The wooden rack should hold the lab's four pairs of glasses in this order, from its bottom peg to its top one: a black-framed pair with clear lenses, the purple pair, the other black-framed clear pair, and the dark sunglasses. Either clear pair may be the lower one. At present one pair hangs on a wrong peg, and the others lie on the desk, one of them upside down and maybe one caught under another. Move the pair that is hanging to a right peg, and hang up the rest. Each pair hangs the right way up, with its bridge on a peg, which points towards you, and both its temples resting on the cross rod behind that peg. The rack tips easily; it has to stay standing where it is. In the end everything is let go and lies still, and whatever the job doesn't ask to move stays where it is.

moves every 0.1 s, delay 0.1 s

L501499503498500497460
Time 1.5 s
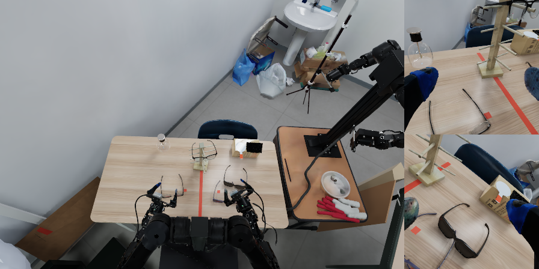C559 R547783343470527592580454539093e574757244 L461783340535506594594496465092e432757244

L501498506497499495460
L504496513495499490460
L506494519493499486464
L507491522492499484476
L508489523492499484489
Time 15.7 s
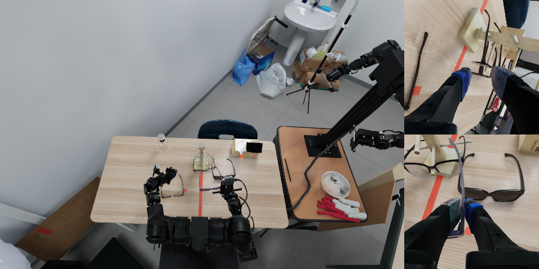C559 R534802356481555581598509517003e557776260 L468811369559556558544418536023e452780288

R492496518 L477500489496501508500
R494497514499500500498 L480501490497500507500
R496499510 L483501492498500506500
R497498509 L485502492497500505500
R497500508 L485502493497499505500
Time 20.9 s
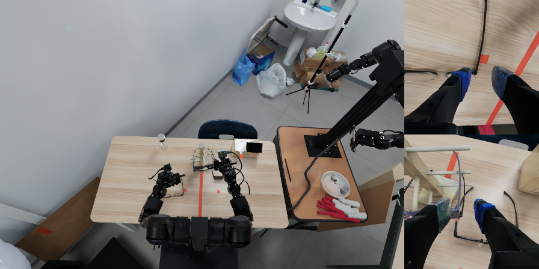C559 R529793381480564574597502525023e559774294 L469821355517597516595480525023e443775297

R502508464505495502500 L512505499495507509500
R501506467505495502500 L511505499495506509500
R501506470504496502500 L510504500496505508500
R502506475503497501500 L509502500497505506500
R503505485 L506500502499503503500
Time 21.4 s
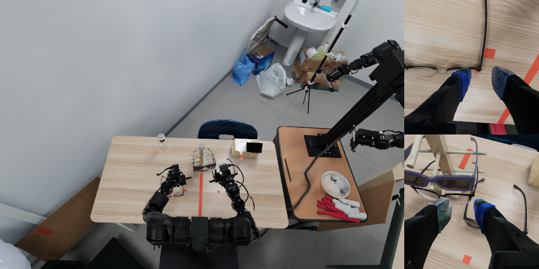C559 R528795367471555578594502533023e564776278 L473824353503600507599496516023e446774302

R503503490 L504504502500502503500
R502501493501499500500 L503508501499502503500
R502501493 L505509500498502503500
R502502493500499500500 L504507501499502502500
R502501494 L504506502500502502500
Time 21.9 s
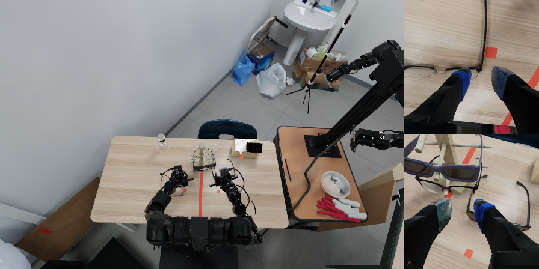C559 R528796364470554578594502535023e565775273 L475828352499600504599501514023e449774304

R502501494501499500500 L503506502500502502500
R502501494 L504506501499502502500
R502502494501500500500 L503505502500501502500
R502501497 L502502502
R503501498 L502500503
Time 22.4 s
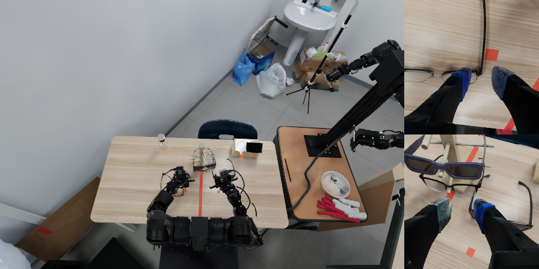C559 R528796362468553579593503536023e565775271 L475830351496600503599504512023e451774304

R503500499 L501499502
R503500499 L501499502
R502500498 L500499502
R501501499 L500499502
R501501499 L501499502
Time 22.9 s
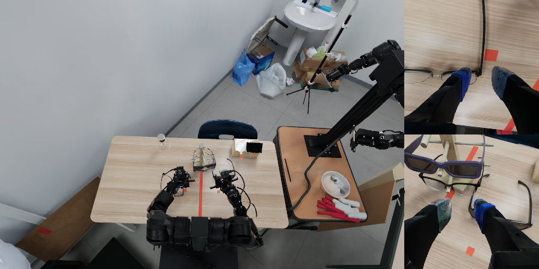C559 R528796362469553579593503535023e566775271 L475831352496600503599504512023e451774304

L501499502
hold
hold
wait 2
L500505500
L501509500499500500500
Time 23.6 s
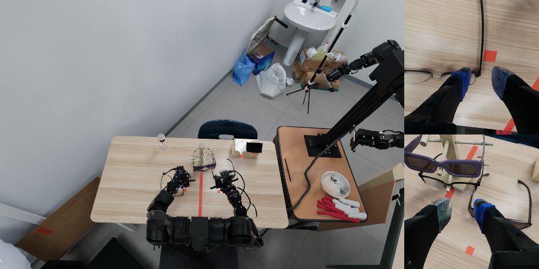C559 R528796361469553579594502535023e566775270 L476831352495600504599504512023e452774305

L503518498
L504523497498500498500
L504523496498500498500
L502520496
L502514495
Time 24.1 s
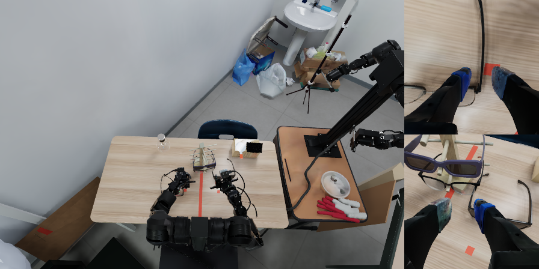C559 R528796361469553579594502535023e566775270 L476840353495600504599504511023e455774305

L502509495
L502505496
L501504496
L501502496498500499477
L501502496498500499477
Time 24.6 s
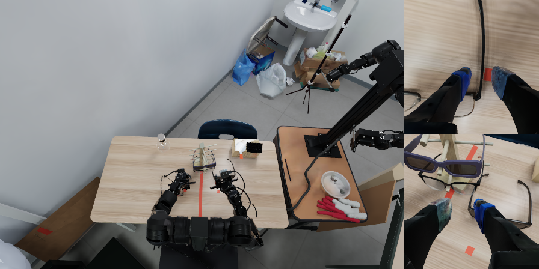C559 R528796361469553579594502535023e566775270 L476842352495600503599504511011e456775305

L501502498499500499489
L501502498
L501497498
L501492497
L501481499499499498498
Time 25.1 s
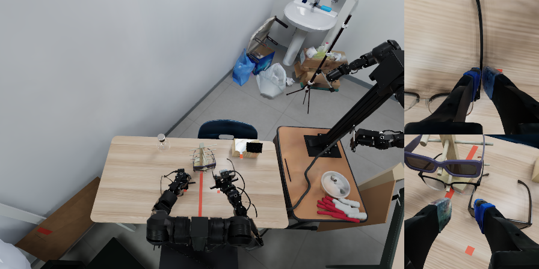C559 R528796361469553579594502535023e566775270 L477841351497600501599503511003e456774305

L499473503501498497498
L497472508502494493498
L498475510502491488498
L497479512501489486498
L497482512501489486498
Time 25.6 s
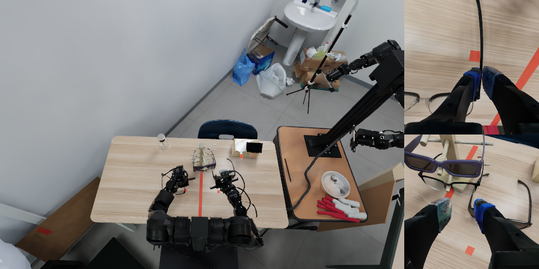C559 R528796361469553579594502535023e566775270 L480829354514599502597486521003e452774305

L498483512501489486498
L498483512501489486498
L498484512501489485498
L498484512501489485498
L497484512500489485498
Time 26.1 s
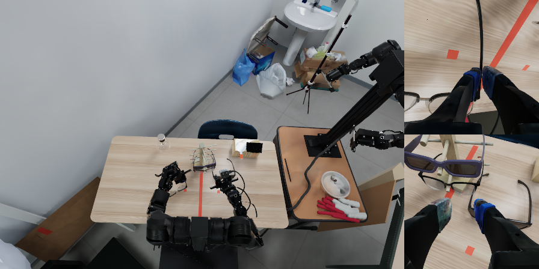C559 R528796361469553579594502535023e566775270 L482820360539592507584461537003e450774304

L497484512500489485498
L497484513500488485498
L497483514501488485498
L497483514501489485498
L498483514501489484498
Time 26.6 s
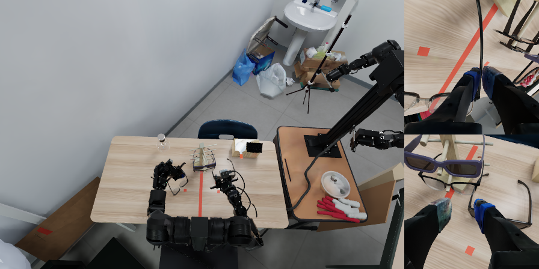C559 R528796361469553579594502535023e566775270 L482813365561578516562441552003e450774304

R496504498501498501500 L499483514501488484498e496498501
R491508496502496501500 L499483515501488484498e498499501
R484519490504492502500 L497486512500490486498
R476527486506489503500 L496487512500490486498
R479528485503492502500 L498489510500492489498
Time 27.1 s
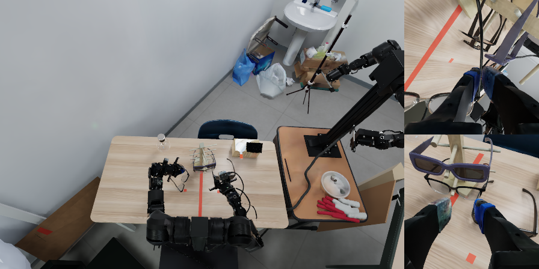C559 R524799360460544581590500544023e565775269 L482805371576559528534428561003e450774304

R479528487503492503500 L500490509500493490498
R477528489506491504500 L500488509501492489498
R477532488504491503500 L500488509501492489498
R475531490505492503500 L500490508500493489498e513502502
R474530492507493504500 L501491508500492488498e515502502
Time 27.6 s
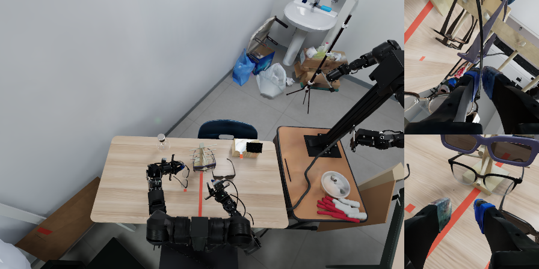C559 R514813354448534578583499556023e561776268 L482800376581545538513424563003e453774304

R474528494507493504500 L502490508501492488498
R474526495506495504500 L502489507501493489498
R474521497506497504500 L500492506500494491498
R475518498505498504500 L500494505500495492498
R480514500504498503500 L500496504500496493498
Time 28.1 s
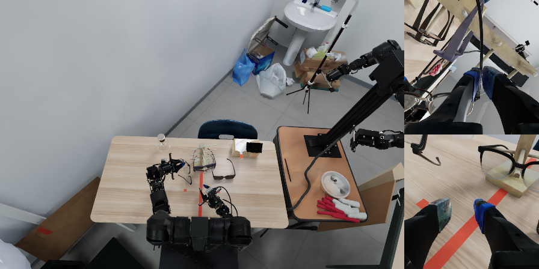C559 R502825351440521577579498562023e553780274 L483795379583530547492423563003e458775305

R483507503503499502500 L500498502500497495498e510500502
R485501505503499501500 L500499501500498498498e510500502
R486497505503499502500 L502497502500498497498
R488497505 L501495503
R489498504 L500496503
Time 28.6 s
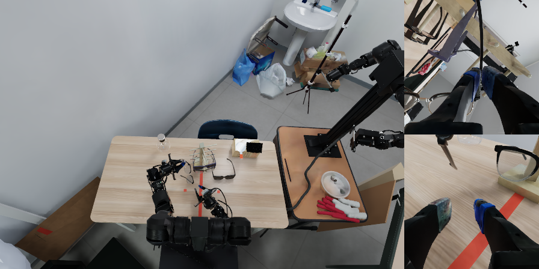C559 R497827352439516577578498563023e547781278 L484795379583526550486424564003e461775305

R490498504502500501500 L499496503501499499498
R490498504 L499496502
R490498504502500501500 L499496502501499499498
R492497503 L499497502
R495498502 L499498501
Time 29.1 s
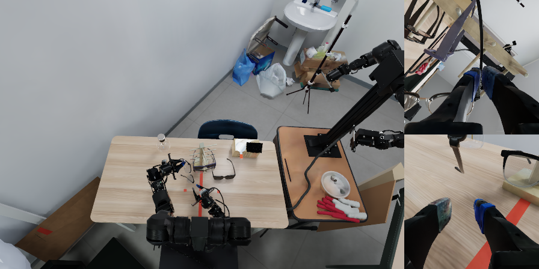C559 R493827353439514578578499562023e544781280 L484794380583525551484424563003e461775305

R498498502 L499498501
R498498502 L500498501
R498498502
R498499502
hold
hold
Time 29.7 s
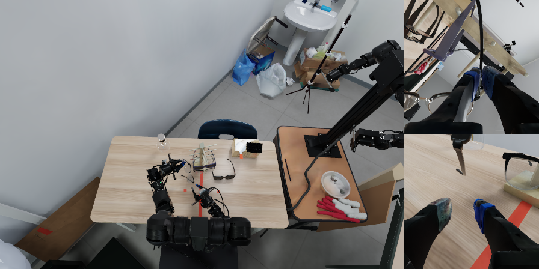C559 R493826354438513578578498562023e544781281 L484794380583525551484424563003e461775305

hold
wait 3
R498496502
R497493504500499499500
R494487507
R493484509
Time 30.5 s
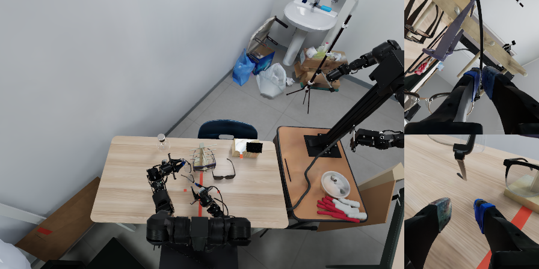C559 R491824356438514577578497563023e544781281 L484794380583524551484424563003e461775305

R492484508
R494487508
R497493505
R498495503e506499504
R499498501e506499504
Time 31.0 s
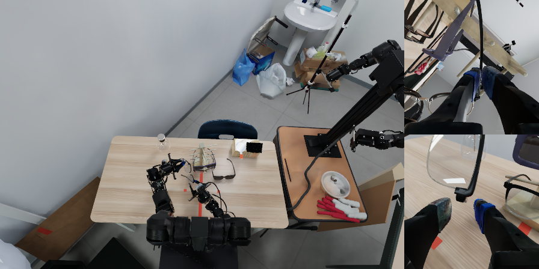C559 R488818359438513578578498562023e545781281 L484794380583524551484424563003e461775305

R500499500
R502500501500500499477
R502500501500500499477
R501500501500500500489
hold
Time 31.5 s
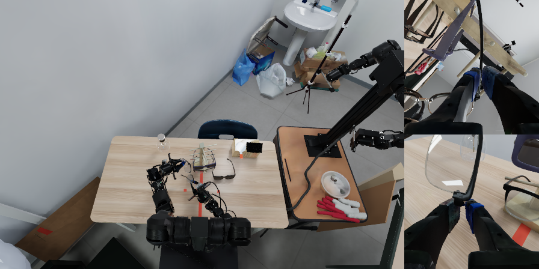C559 R488818359438514577578497563005e546781282 L484794380583524551484424563003e461775305

L500501500500500500522
L499501500500500500522
L499501500499500500516
hold
R504497499501499498496e510499502 L495500497
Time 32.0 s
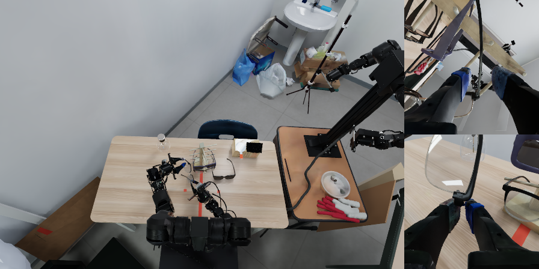C559 R488818359438514577578497563005e547780282 L484794380583524551483424563023e461775305

R507495499503499496496e515498501 L492499495
R515488498508497491496 L483497488501500501500
R520484497511497488496 L473497482
R524482494513497486496 L475498481503499508540
R522484489512496486496 L481498482505499513540
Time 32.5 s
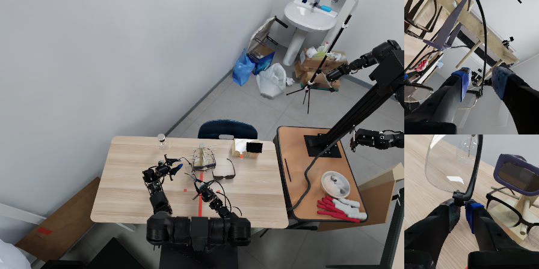C559 R496812359437513576573476564005e557778281 L477790376582524552485421560036e459777302

R521485486512495486496 L491497484507501514540
R521484486512496485496 L495500486507501515537
R520485486512496485496 L498500489507501514525
R518485486512496486496 L498499490507502513511
R517487487512497486496 L498499491506502513500
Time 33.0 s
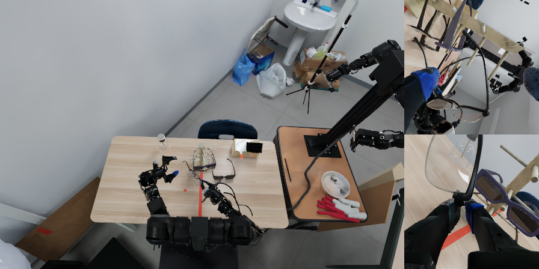C559 R505804353435514574557445561005e570772277 L474788371576533556504412547091e457779295

R516487488512497486496 L497499491506502513500
R516486490512496485496 L496499491506502512500e490502487
R516486492512496485496 L496500491505502511500e489502487
R516486495513497485496 L496501491504502511500
R515486497513497486496 L497500491504502510500
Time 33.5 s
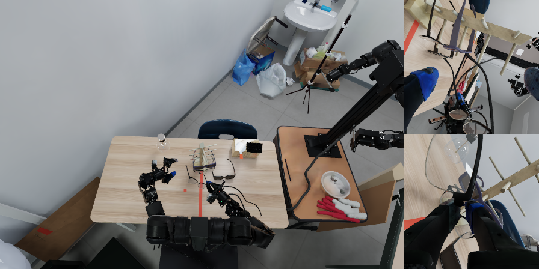C559 R513797349434516573535420549005e579765275 L472786368571540558521409537091e454780291

R515486500513497486496 L497499492504502509500
R515487503513497486496 L497500492503502508500
R515485507513497486496 L498501492502502507500
R515484510514497486496 L498501493502502507500
R515483515515497486496 L498501494501502505500e491499492
